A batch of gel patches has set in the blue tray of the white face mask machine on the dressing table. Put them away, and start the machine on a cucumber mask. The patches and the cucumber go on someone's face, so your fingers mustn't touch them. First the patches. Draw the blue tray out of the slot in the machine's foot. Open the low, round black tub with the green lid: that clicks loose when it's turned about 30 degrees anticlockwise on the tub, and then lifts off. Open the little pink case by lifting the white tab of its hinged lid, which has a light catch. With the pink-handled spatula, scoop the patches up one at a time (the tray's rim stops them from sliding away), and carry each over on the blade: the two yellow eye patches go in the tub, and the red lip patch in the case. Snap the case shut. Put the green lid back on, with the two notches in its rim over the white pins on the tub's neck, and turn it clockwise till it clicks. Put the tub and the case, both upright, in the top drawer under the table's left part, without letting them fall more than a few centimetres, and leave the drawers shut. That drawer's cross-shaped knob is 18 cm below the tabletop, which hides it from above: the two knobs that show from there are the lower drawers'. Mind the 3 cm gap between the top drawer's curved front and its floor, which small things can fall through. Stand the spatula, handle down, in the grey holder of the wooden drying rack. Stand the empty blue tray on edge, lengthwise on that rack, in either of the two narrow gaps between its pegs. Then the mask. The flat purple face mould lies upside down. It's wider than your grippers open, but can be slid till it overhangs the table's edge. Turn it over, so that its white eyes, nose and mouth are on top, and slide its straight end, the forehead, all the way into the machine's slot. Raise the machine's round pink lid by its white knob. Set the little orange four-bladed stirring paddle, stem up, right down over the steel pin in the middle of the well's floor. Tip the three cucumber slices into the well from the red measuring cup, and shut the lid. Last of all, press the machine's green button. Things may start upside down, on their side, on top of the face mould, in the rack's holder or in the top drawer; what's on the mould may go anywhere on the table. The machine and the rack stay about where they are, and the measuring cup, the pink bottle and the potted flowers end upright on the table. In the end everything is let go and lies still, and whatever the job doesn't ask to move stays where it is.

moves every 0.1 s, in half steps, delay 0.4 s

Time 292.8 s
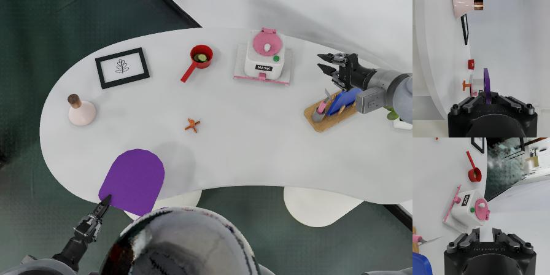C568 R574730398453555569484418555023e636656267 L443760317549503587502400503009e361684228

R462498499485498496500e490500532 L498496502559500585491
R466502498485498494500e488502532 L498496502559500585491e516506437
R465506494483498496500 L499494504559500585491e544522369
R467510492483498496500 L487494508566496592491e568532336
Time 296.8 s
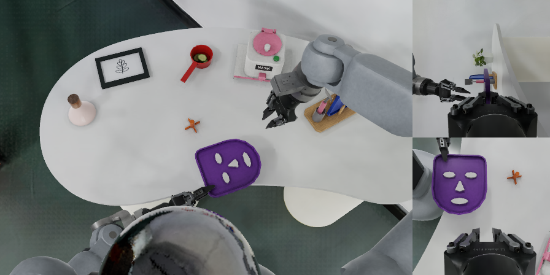C568 R541756363470596498468492594023e617654301 L509770326589498546502600501009e400730218

R497508490 L513518504e503508520
R497508490496498499500 L510512503
R497508490 L507510505
R497506494 L509508505
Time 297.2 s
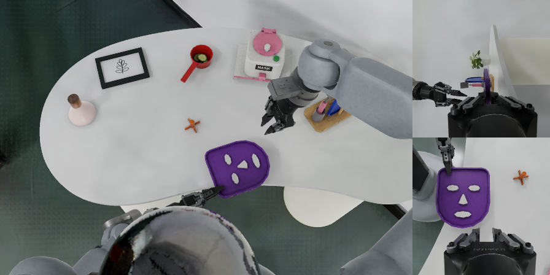C568 R541759360471596495468495595023e617655302 L514775327589498546501600501009e403733222

R499506494 L508508503
R499508492 L508508503
R497508492498500500500 L508508503
R499506494 L504502503
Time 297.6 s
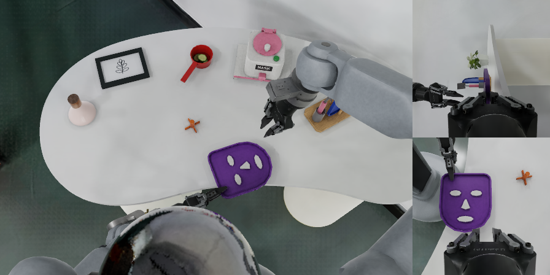C568 R540759359472596493467497594023e617656302 L516778327589499546501600501009e403734224

R500504498 L501500504
R500504498 L501498504
R502504498 L501498504
L500498502
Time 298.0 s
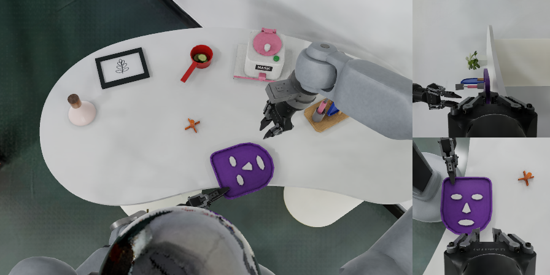C568 R540760358472596493467497594023e617656302 L518780327589499546501600501009e405735225

L500496502
L500496502
L500498502
L500498502
L500498502
L500498502
L500498502
hold
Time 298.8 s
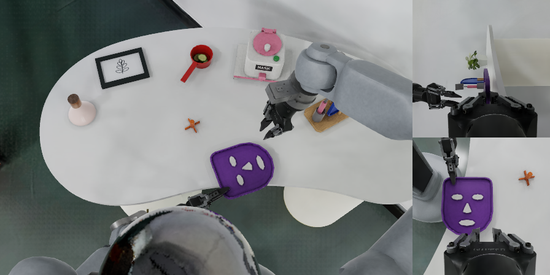C568 R540761357472596492467498594023e617656302 L518780328589499546501600501009e405735225

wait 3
L496512502
L494524503
L494528501
L498520498498502500491
L500514500
L500514502
L502510498
L502506498
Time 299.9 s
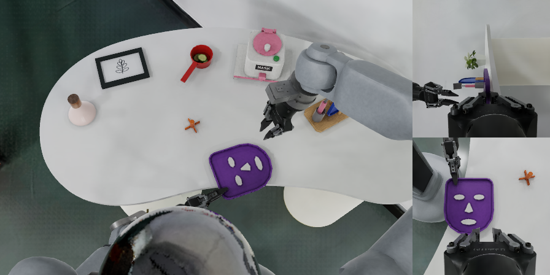C568 R540761357472596492467498594023e617656302 L517784328589498546501600501009e405736227

L502500500500500500523
L502500500500500500523
L500500500500500500520
L500500500500500500507
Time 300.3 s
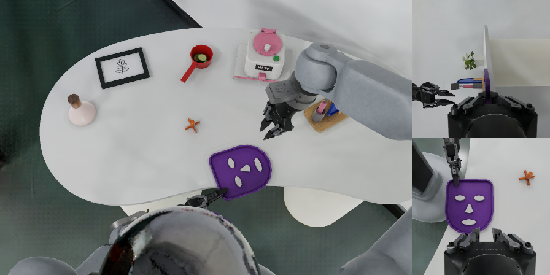C568 R540761357472596492467498594023e617656302 L517786328589499545501600501009e406736228

hold
hold
hold
hold
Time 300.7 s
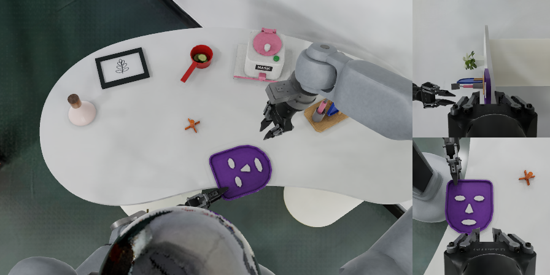C568 R540761357472596492467498594023e616656303 L517786328589498545502600501031e406736228

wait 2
R480516503
R460534505
R444546503 L478498489
R442548505 L457496477
R458534503 L459498479
R470530502 L467478482
R476532503 L470458484
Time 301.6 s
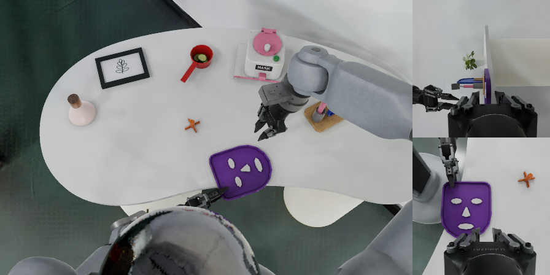C568 R535765358472596493468498595023e614658306 L517785328589498545502600501031e405736228

R476534499e481534512 L468460484
R486520500e489524507 L483474490
R494506501 L493478493
R498498502 L496476497
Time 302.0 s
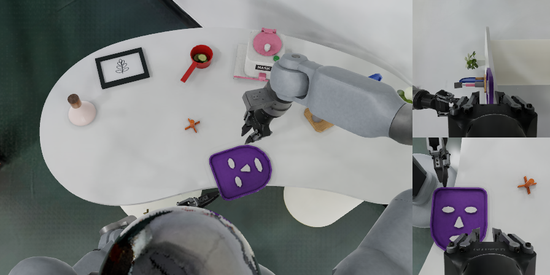C568 R528773359472596492467498595023e608663311 L509783324589498545501600501031e400732224

R498496502 L494474497
R496496502 L496476497
R496498502 L496482497
R496498502 L498486496
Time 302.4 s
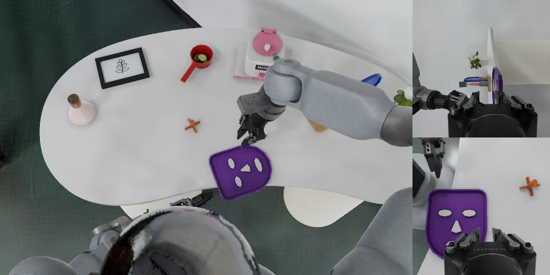C568 R526777358472596492467498595023e607666312 L506777322589498545501600501031e396729222

R498496502 L496488497
R498496502 L496488497
L496488499
L498490498
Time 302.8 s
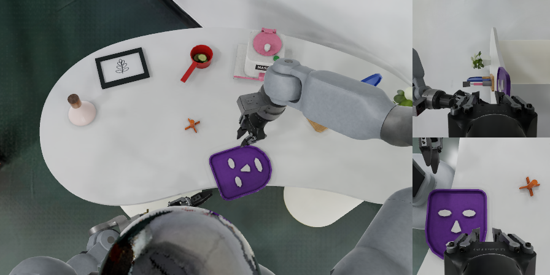C568 R526777358472596492467498595023e607666312 L505773322589498545501600501031e394727220

L498496496e488494503
Le489494505
hold
hold
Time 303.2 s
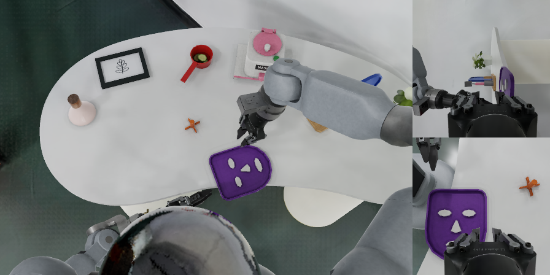C568 R526777359472596492467498595023e607666312 L505771322589498545501600501031e393726220

hold
hold
hold
hold
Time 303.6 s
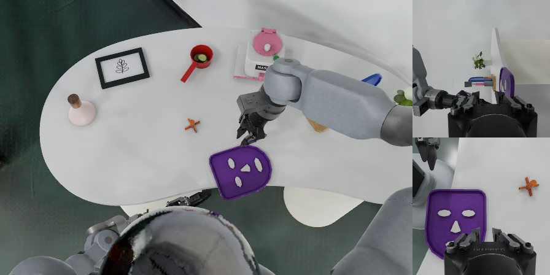C568 R526776359472596492467498595023e606666312 L505771322589498545501600501031e392725220

R492520499498500498500
R486542498
R487546494
R495540493
R496526497
R498522496
R500514498
R502508498
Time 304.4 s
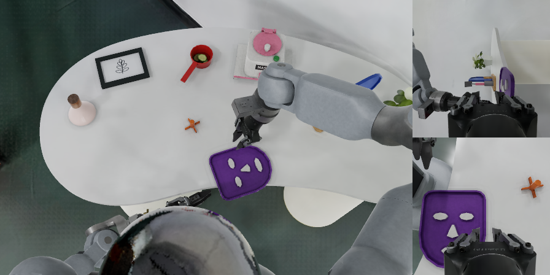C568 R523782358473596492467499595024e604669314 L505771322589498545501600501031e392725220

R500504500500500500476
R500504500500500500476
R502504500500500500485
hold
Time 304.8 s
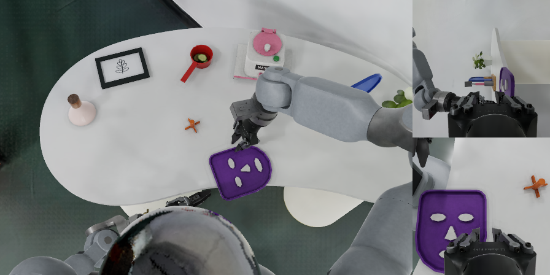C568 R522785358473596491467499595024e603671314 L505771322589498545501600501031e392725220

hold
hold
R514502512500514500497
R526500527500528500497
